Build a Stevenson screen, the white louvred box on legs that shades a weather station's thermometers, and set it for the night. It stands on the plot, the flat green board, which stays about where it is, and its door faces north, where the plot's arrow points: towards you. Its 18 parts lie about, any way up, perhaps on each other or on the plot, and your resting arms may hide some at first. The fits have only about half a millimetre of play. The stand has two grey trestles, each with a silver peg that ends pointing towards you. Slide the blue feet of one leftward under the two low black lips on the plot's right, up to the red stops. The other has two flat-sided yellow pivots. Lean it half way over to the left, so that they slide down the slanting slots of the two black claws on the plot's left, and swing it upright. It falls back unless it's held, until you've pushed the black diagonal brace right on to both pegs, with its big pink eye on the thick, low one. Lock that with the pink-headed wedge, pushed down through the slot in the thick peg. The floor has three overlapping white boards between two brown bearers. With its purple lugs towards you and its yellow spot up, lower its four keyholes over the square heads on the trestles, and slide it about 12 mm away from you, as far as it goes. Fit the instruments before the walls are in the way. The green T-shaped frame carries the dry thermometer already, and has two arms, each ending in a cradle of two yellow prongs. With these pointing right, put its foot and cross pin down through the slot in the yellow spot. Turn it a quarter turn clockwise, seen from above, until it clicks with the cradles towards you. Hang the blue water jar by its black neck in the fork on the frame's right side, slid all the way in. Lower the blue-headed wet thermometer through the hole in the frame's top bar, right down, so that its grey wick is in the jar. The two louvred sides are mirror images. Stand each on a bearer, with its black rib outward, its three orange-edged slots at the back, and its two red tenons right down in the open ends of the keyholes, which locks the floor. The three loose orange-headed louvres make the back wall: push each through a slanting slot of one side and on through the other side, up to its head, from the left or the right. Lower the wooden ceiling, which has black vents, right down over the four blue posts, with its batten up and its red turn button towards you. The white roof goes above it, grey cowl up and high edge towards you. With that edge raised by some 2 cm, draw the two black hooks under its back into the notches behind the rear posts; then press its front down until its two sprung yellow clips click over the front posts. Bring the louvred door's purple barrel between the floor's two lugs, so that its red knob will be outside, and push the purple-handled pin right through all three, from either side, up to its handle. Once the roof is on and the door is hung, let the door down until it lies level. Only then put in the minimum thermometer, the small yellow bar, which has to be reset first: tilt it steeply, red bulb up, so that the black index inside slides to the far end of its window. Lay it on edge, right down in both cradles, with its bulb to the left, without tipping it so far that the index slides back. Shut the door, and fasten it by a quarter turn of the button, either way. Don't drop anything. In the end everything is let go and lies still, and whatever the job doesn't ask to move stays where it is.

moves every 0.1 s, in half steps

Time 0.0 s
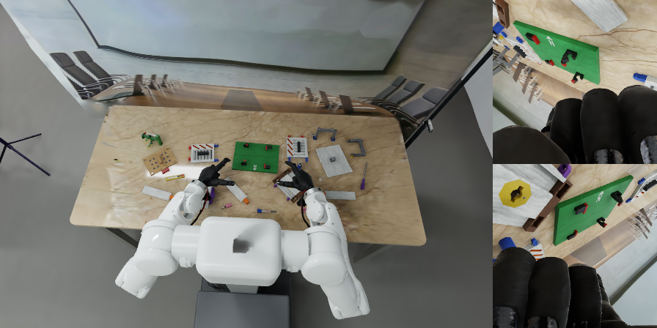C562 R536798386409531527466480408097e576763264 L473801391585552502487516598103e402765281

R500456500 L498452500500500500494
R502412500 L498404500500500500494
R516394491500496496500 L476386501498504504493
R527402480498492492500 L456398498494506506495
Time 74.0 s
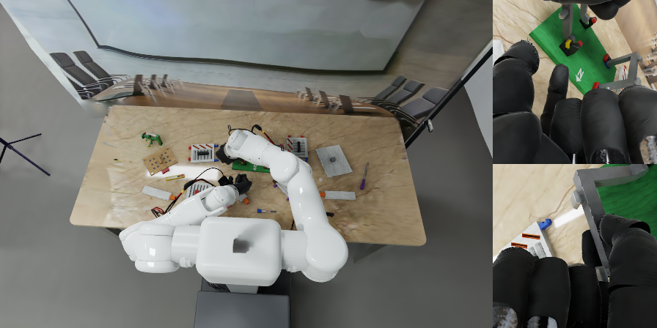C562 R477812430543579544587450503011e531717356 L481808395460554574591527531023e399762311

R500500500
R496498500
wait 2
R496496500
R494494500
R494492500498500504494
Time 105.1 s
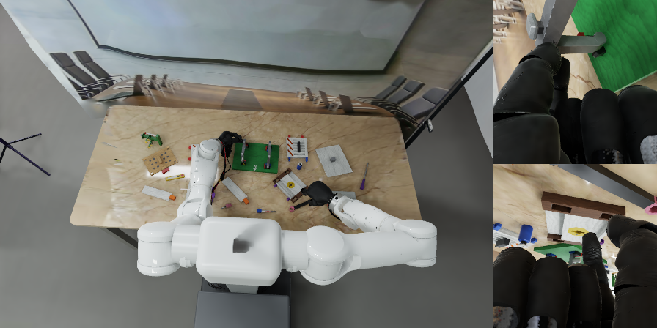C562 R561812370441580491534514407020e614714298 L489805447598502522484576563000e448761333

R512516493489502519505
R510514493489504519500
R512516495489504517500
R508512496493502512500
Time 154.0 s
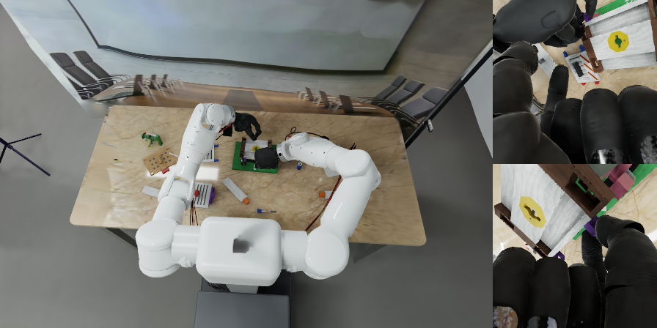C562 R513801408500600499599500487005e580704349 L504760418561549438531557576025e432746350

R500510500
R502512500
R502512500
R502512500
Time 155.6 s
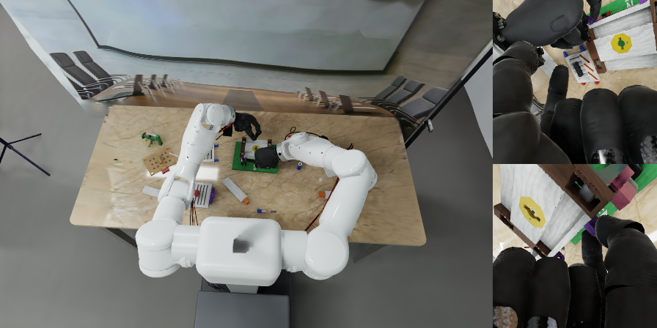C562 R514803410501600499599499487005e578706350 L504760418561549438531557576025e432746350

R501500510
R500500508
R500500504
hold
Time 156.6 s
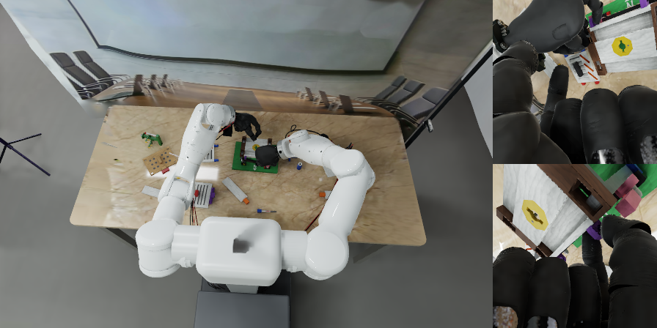C562 R514803412501600499599499487013e577707351 L504760418561549438531557576025e432746350

R500494508
R498496504
R498496504
R500496504
R500496504
R498496504
R498496504
R500496504
R500496504
R498496504
R500496504
R500496504
R498496504
R498496504
R500496504
R500496504
R500496504
R500496504
R498496504
R498496504
R500496504
R500496504
R500496504
R500496504
R500496504
R498496504 L472512508507502510500
R498498504 L445522515513506519500
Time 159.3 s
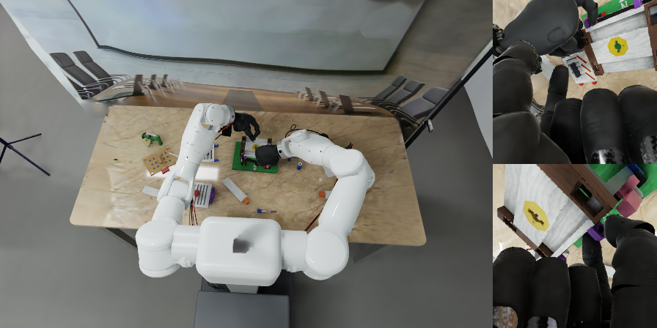C562 R514802413501600499599499487015e577706351 L501761418558553438531556577025e431746350

R500498502 L441522517513506521500
R500474492 L443522517515504521500
R497450480 L437526517515506523500
R495448476 L443524515513506521500
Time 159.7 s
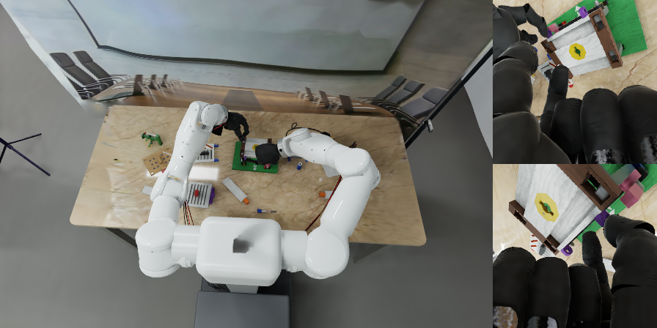C562 R514796411501600501599499487016e581702349 L490766422546568442526552581025e425744350

R506466472496510504500 L443522517513504521500e462486500
R522474469494518508500 L437526517515506523500e458488498
R524480471496516506500 L439522517515506521500
R524482471496518508500 L441522515513506519500
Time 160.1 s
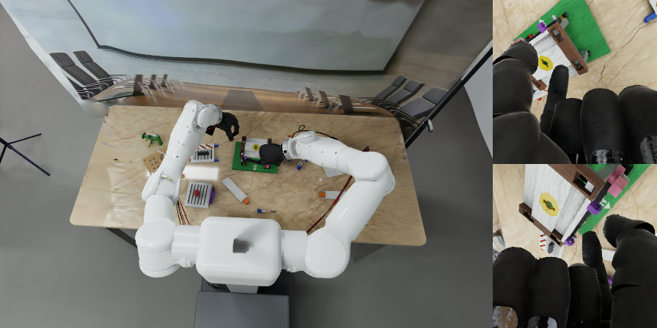C562 R518790407497600499597503475016e589698343 L478771425533579448523547585025e419742350

R530484466495524510500 L437524517515506523500
R530488470494522508500 L443522515513504521500
R528488466494520508500 L445522513513506519500
R532484466495524510500 L437528515515508521500
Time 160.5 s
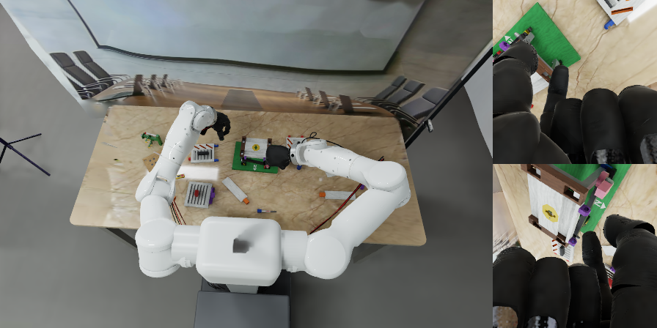C562 R525786402490599498591508459016e598697334 L467775429518588455520541589025e414742349

R530488468494522508500 L443528513513506519500
R528488468494520508505 L443526511513504521500
R532486466495524510505 L439526513515506523500
R530488470494522508500 L445526511511506519500
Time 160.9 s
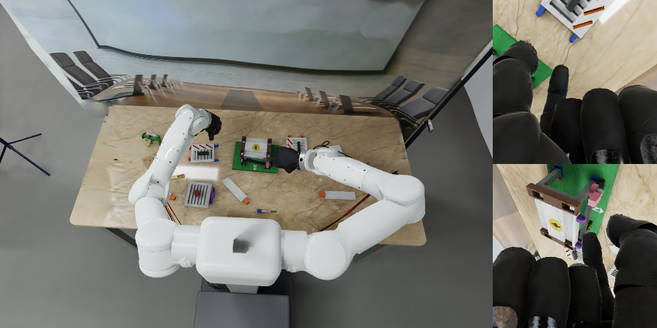C562 R532783397483599497582512444019e606698323 L455780432503593464518535592025e408742346

R526488469494520508500 L443528511511506519500
R530484466495524510500 L437528515515508523500
R528488468495522510500 L443526511513506521500
R526486471497522510500 L442526509511506519500
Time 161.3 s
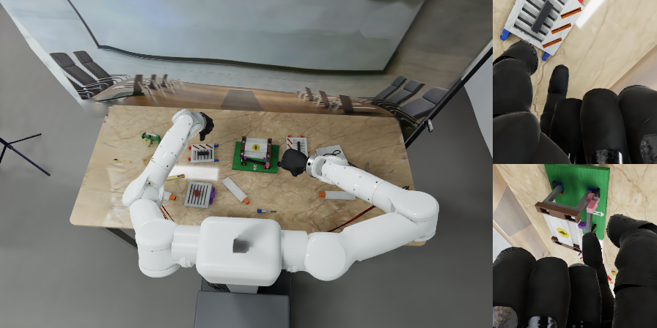C562 R538779392477597498570516431019e612699311 L444784435488596474518528594025e404742344

R530484468495524510500 L439528511513506523500
R526488469495520510500 L442528509511506521500
R524486471497520510505 L446528509511506519500
R530486468495524510505 L437528513515506521500
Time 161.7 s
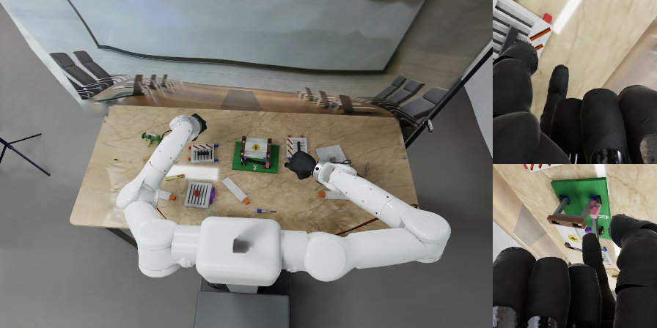C562 R545776387470596501557518420022e615702297 L432789439472595485519521596025e399741341

R526486471494522508500 L442528509511506519500
R524486471497522510500 L442530507511506521500
R526482471497524512500 L437530511513506523500
R525484475497522510500 L440530507509504520500
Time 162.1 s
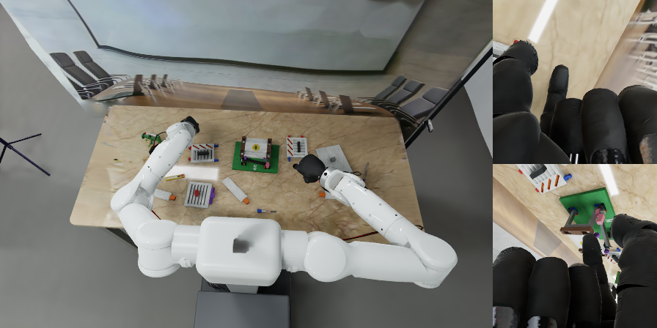C562 R552773382465594504540519410023e615707282 L421794442458591496521514597025e395741338

R525482475496520508500 L440530509511506519500
R528480470495524510500 L435530514515508523500
R525482475497522510500 L438532505511504519500
R523482475499520510500 L440532505509504520500
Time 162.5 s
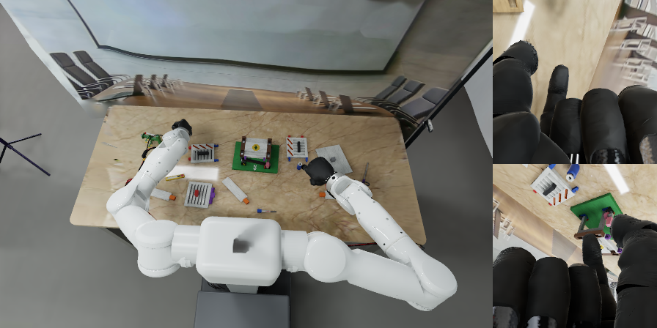C562 R558770378461592507526518405023e613712270 L411798444447585505523508597025e393741335

R525484473497522510500 L441528511511506521500
R525488473496520508500 L442530507509504520500
R511492483498510506500 L464520502505502512500
R500498492 L472516502505502510500
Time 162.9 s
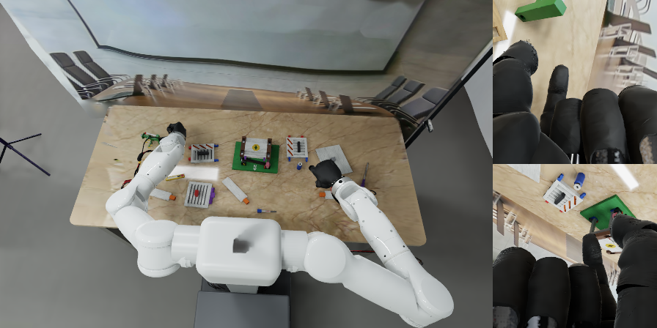C562 R563767374457590512512518402023e609715260 L401802447437576514526504597025e392741334

R496502494 L470512506507504510500
R494504494 L470518502505502510500
R494504494 L474514501504502508500
R494504494 L480512501502502506500
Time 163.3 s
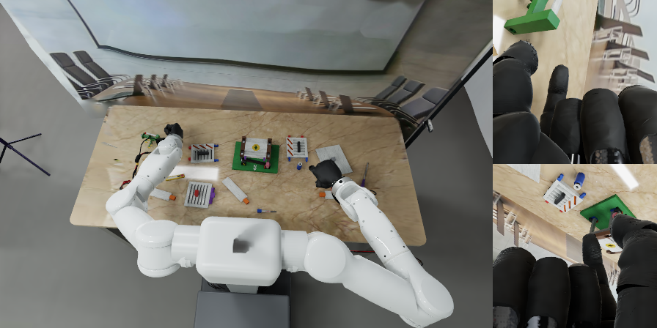C562 R563767374457589512512518402023e609715259 L396804448433572518527501596025e392742334

R494504496 L484510499502502506500
R494502496 L484508501502502506500
R494502494 L486510501502502506500
R494504494 L484510501502502506500
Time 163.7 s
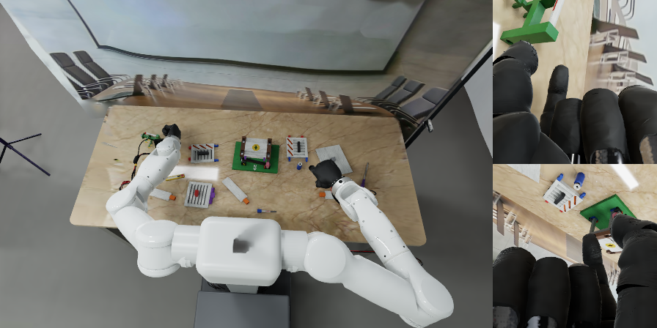C562 R563767374457589512512518402023e609715259 L392805449430569520528500596025e392742334

R496504496 L492508500
R496504496 L498506498
R496504494
R494504494
R494504496
R494502496
R494502496
R494502494
R494502494
R496504496
R496504496
R496504496
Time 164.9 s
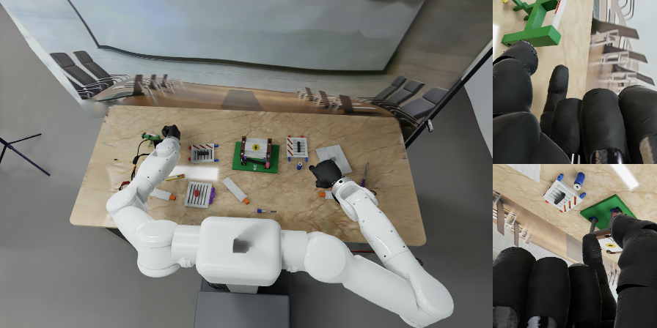C562 R563767374457589511512518402023e609715259 L392806449430568521529501596025e392742334

R494504494
R494504494
R494504496
R494504496
R494504496
R494504494
R496504494
R496502496
R496502496
R496502496
R496502496
R496502496
R496502496
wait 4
L477510511502500502500
L453518521
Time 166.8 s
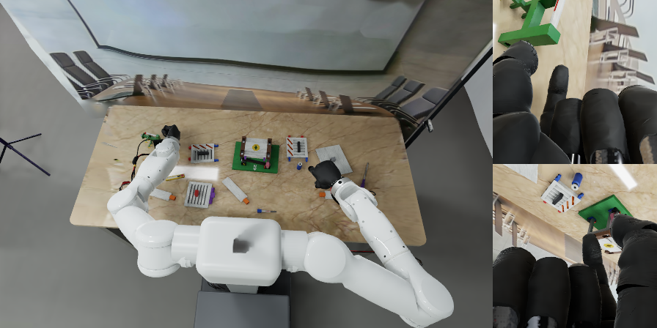C562 R562767374456589511512518402023e609715259 L390808450430568522530500595025e393742334

L457512512
L470504510
L479504511
L480506507
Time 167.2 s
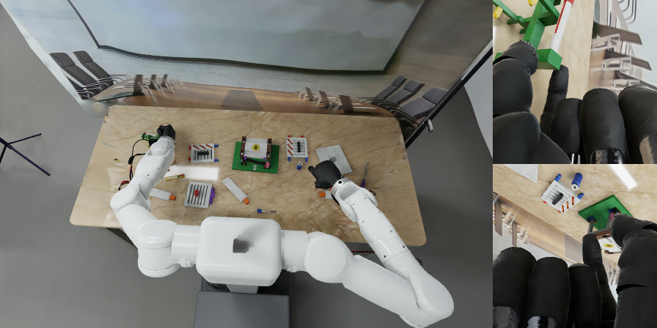C562 R562767374456589511512518402023e609715259 L384810452430568522529500596025e395742336

L488506503
L500508502500498500490
L500508502500498502490
L500504502500498502481
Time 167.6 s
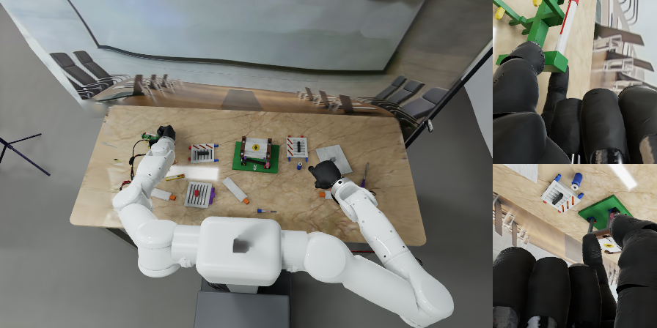C562 R562767374456589511512518402023e609715259 L384812452429567521529500596016e396743337

L496500500500498500485
L496498500500500500490
L494498500500500500490
L494498500500500500490
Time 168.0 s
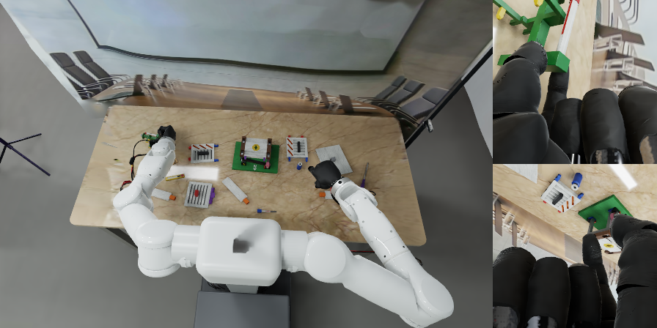C562 R562767374456589511512518402023e609715259 L385812453429567522529500596014e396743337

L494480500
L494462500
L492452500
L492448502
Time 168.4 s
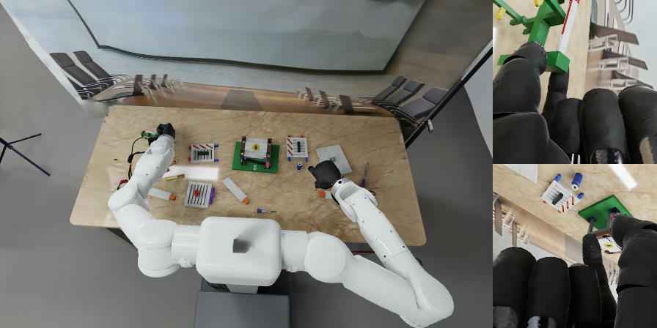C562 R562767374456589511512518402023e609715259 L385806452429567521530501596014e393741336

L492466502
L492482502
L492494500
L492496500
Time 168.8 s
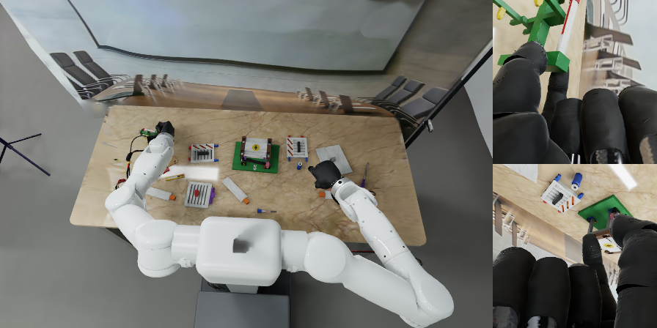C562 R562767374456589511512518402023e609715259 L385803452429567522530500595014e392740335

L492496500
L492496500
L492496500
L494496500
L494496500
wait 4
L523494485502498492490
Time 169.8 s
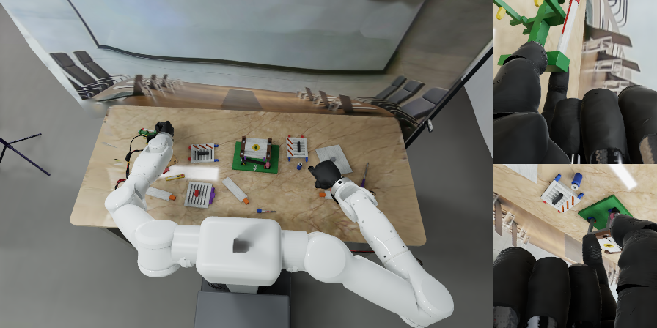C562 R562767374456589511512518402023e609715259 L384802452430568521528500596014e391740335

L548488467505498484490
L566486460507500482490
L543494472503502490490
L543498474503502488490
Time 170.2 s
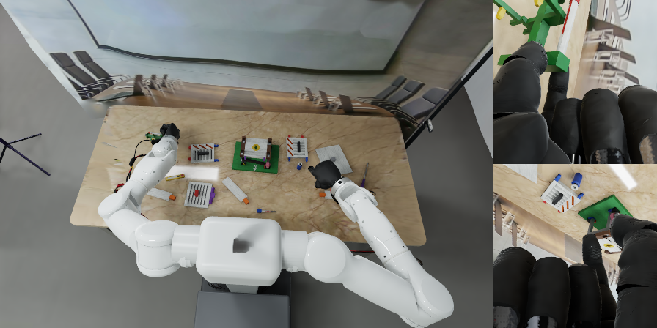C562 R562767374456589511512518402024e609715259 L394800446437574523527493596014e387740329

L550496465505498484491
L564496458507500482491
L545500472503502488491
L542502470503502488491
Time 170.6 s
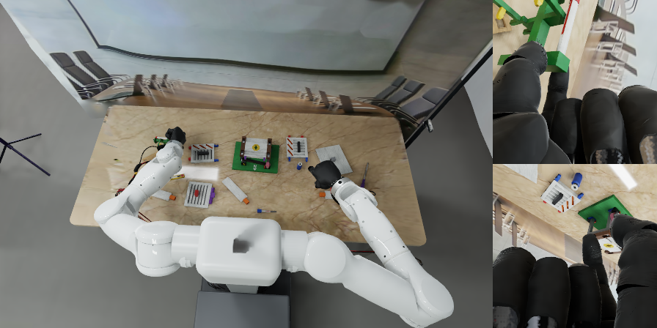C562 R562767374456589511512518402024e609715259 L404799440445580526525487596014e384741325

L550500463505498484491
L564504458505500482491
L564504458505500482491
L562504457505500482491
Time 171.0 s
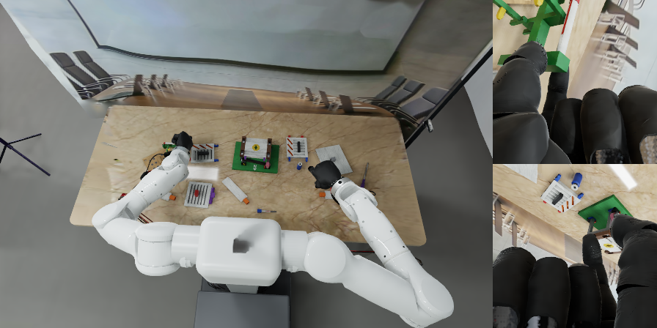C562 R562767374456589511512518402024e609715259 L414799433454584528522480595014e383742321

L564504456505500480491
L541504472503500488491
L541504472503500488491
L554502465505500484491
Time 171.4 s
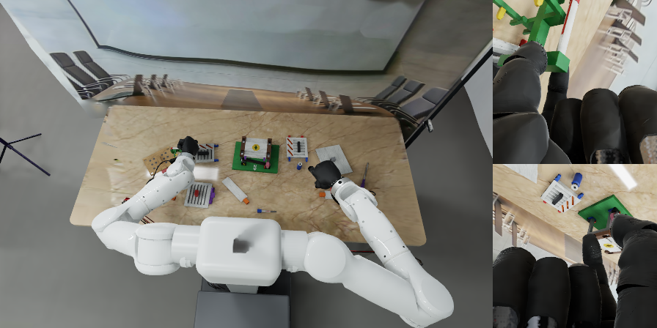C562 R562767374456589511512518402024e609715259 L424798426464588531519474595014e383744317

L568506456505502482491
L568508456505500480491
L570508454505500480491
L569510452505500480491
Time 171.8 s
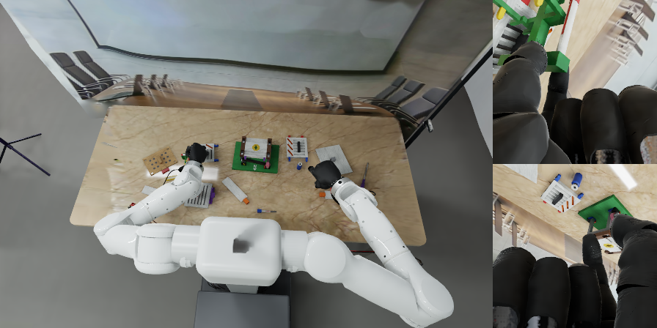C562 R562767374456589511512518402024e609715259 L436799418476590536514467593014e384747314

L546508469501502488491
L541512472501502490491
L543510474503500488491e515524481
L548514467501502486491e517526479
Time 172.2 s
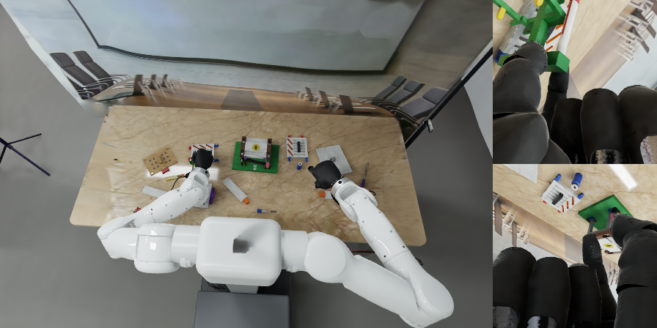C562 R562767374456589511512518402024e609715259 L444801413483591537511464593014e386751311

L541508474503500488491
L531504480503500490491
L525506485502500492491
L519512489
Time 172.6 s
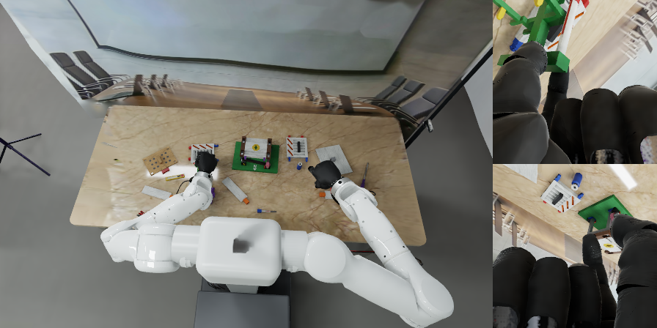C562 R562767374456589511512518402024e609715259 L449801410488591539508462592014e388753309

L516514491
L512516491
L512516491500502496491
L512516491
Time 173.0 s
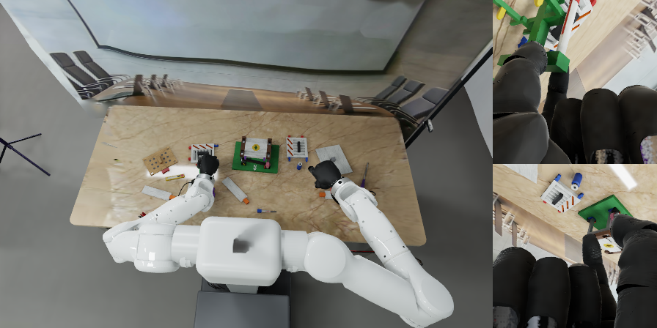C562 R562767374456589511512518402024e609715259 L450804409490591540509461592014e389754309

L510516493
L508510496
L506506496
L506504496
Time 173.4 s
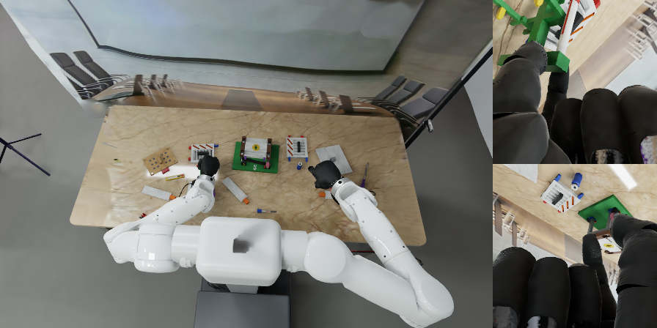C562 R562767374456589511512518402024e609715259 L451805409490591539508461592014e389755308

L504504496
L504502498
L504502498
L504502498
L504502498
L504502498
L504502498
L504502498
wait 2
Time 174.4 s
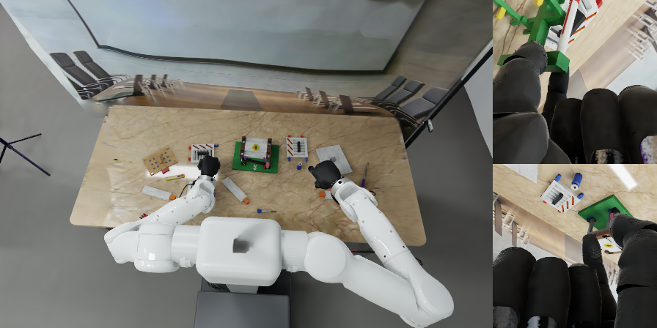C562 R562767374456589511512518402024e609715259 L452805408490591539508461592014e390755308

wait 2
L500504498
L500506500
L500508500
L500508500
L500510500
